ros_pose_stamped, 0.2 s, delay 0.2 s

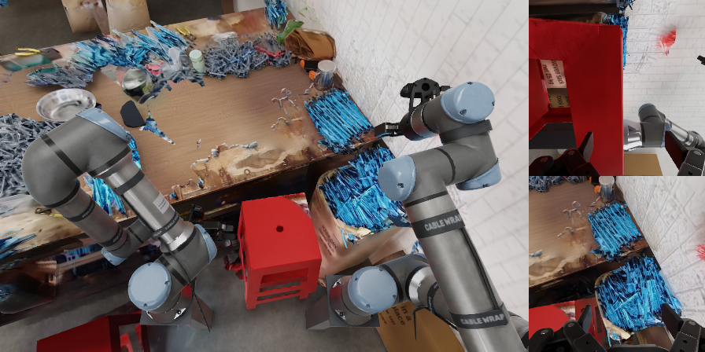R 379 -368 414, 47 -2 -88, 1 -100 3, 87. L 231 104 4, -2 -100 0, 0 0 100, 87. Camera -152 8 1061, 51 -1 -86, 1 -100 2
right_pose: {position: {x: 0.3785, y: -0.3682, z: 0.4137}, orientation: {x: 0.971, y: 0.008, z: 0.240, w: 0.011}}
right_gripper: {position: 0.0874}
left_pose: {position: {x: 0.2306, y: 0.1038, z: 0.0043}, orientation: {x: 0.706, y: -0.009, z: -0.007, w: 0.708}}
left_gripper: {position: 0.0870}

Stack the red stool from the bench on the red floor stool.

left_pose: {position: {x: 0.2298, y: 0.1082, z: 0.0495}, orientation: {x: 0.707, y: -0.009, z: -0.007, w: 0.707}}
left_gripper: {position: 0.0876}
